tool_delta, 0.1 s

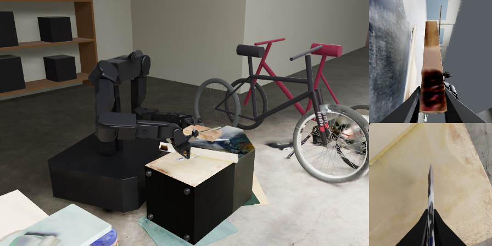R 15 733 1515, 38 90 19, 45 0 -89, 7. L 57 698 1835, 48 0 -88, 1 -100 0, 31. Camera 802, 0 34 94, 100 0 0

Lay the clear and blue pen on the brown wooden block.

R555467466502504495493 L500500500500500500469
